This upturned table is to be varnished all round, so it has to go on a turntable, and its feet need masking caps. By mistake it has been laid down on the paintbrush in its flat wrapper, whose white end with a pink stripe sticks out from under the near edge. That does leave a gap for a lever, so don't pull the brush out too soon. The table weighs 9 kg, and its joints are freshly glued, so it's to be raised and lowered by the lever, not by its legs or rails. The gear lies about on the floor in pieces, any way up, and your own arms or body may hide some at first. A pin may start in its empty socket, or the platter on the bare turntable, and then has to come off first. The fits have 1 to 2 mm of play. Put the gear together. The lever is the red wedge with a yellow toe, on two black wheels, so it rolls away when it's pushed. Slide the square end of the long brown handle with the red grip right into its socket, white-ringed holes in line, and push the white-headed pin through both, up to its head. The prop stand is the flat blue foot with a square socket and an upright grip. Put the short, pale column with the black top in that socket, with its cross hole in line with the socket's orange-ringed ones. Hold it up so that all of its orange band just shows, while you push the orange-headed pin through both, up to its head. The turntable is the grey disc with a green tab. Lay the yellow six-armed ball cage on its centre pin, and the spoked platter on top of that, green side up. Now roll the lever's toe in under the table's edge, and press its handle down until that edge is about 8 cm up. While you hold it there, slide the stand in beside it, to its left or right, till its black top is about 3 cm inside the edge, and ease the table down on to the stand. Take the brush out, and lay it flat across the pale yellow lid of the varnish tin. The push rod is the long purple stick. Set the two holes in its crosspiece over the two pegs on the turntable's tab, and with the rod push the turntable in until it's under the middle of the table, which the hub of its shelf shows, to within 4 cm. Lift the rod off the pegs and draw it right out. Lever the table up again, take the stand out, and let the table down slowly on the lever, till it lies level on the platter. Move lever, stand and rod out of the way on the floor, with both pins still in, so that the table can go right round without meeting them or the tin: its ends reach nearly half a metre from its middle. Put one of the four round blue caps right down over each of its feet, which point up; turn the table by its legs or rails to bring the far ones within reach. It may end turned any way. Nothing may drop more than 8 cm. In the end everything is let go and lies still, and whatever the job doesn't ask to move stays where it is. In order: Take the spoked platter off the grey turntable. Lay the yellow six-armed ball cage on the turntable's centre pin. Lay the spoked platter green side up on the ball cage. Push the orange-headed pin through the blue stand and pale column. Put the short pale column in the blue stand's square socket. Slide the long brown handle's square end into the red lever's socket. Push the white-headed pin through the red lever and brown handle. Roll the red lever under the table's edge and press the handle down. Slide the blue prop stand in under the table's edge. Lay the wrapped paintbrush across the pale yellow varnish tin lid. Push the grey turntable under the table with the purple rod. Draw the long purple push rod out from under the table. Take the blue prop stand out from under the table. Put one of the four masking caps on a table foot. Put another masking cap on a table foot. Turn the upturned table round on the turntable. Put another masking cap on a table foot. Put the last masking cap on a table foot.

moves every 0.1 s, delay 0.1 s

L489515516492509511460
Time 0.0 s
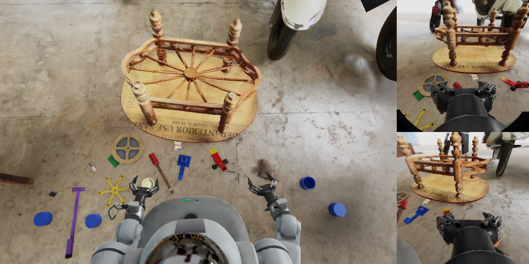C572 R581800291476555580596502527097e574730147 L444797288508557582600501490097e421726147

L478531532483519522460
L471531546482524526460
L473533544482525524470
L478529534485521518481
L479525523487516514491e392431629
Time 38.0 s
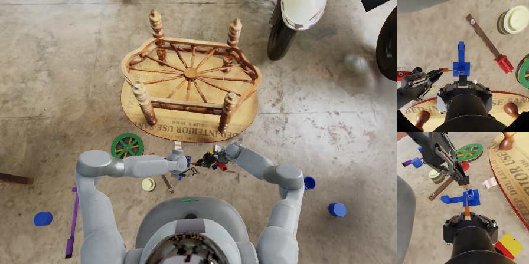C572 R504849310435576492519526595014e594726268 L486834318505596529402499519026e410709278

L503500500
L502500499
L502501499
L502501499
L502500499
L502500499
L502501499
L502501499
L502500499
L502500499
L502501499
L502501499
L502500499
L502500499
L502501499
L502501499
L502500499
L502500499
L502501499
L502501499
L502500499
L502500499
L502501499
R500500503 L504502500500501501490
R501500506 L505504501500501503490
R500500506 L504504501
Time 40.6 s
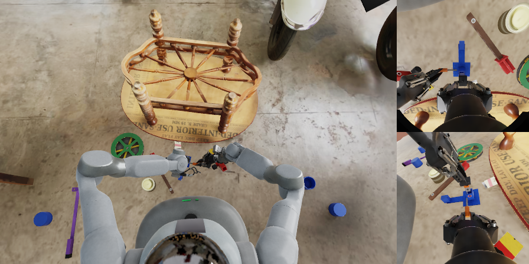C572 R505850310435576492519526595014e594726268 L487834319504595530402498520026e411710278

R499499507 L501505499
R499498509501499501490 L498506497
R499498508 L499505497
R499499505 L501505497
R498499502 L502505498
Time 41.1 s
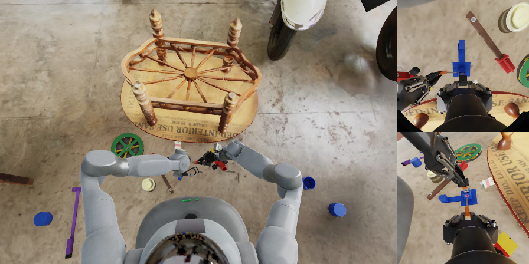C572 R505850312435576492518525595014e593726269 L487836319503596529402497519026e413711279

R498499502 L502508498
R498499502 L501509498
R498499501 L500507498
R498499501 L501506498
R498499501 L502507499
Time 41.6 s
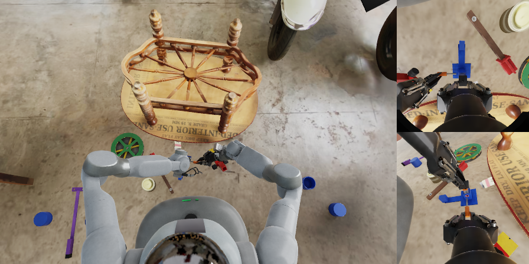C572 R505850312435576492518525595014e593726269 L487838319503596529402497519026e414712279

R498499501 L501509498
R498498501 L501510498
R498498501 L501507498
R498499501 L501504498
R499499502 L501503499
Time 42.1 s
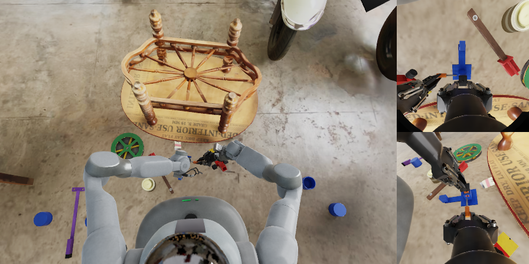C572 R505850312435576492518525595014e593726269 L487841319503596529402497520026e415714278

R499499502 L501503498
R499499502 L501503498
R499499501 L502502498
R499499501 L502502498
L501502498
L501502498
L501501498
L501501498
L501501498
L501501498
L501501498
L501501498
L501501498
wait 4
R499499501
R498499501
R496499501
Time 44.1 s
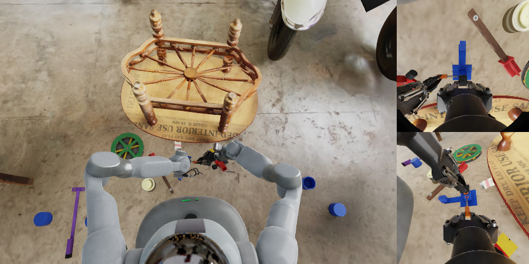C572 R504849313435575492518525595014e592726269 L487842318503596529402497520026e416714278

R494500501
R494500502
R494500502
R494500502
R495499502
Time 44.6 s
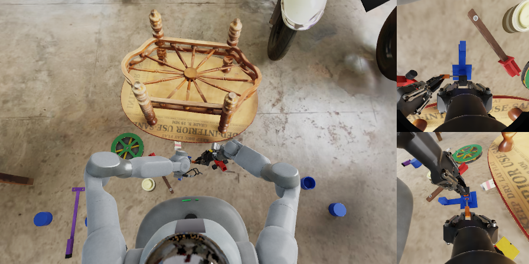C572 R502849313435576492517525595014e591727270 L487842318503596529402497520026e416714278

R494499502
R493499503
R493499502
R493499502
R493499503
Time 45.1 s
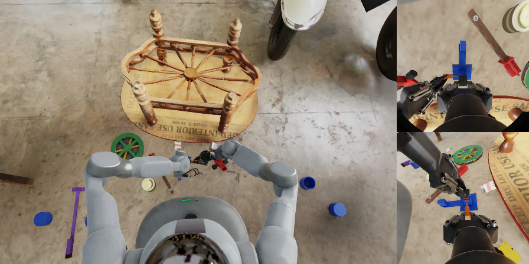C572 R499849313435576492518525595014e589727271 L487842318503596529402497520026e416714278

R493499502
R493499502
R493499503
R494499502
R494499502
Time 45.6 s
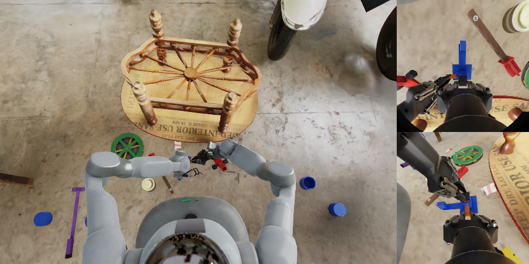C572 R496849314435576492517525595014e587728271 L487842318503596529402497520026e416714278

R493499503
R493499503
R495499502
R497499502
R498499502
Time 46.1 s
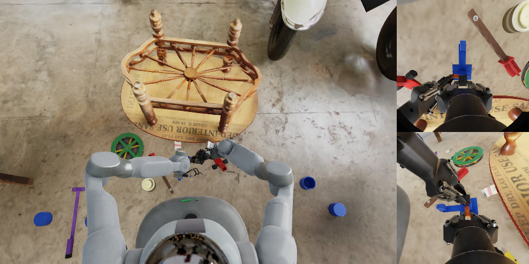C572 R494849315435576492518525595014e586728272 L487842318503596529402497520026e416714278

R498499502
R499499501
R499499501
R499499502
R499499502
R499499501
R499499501
R499499501
R499499502
R499499502
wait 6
R499500500500500500514 L500500500500500500514
R499500500500500500512 L500500500500500500512
R500500500500500500510 L500500500500500500509
R502501499
R514488500 L500483495
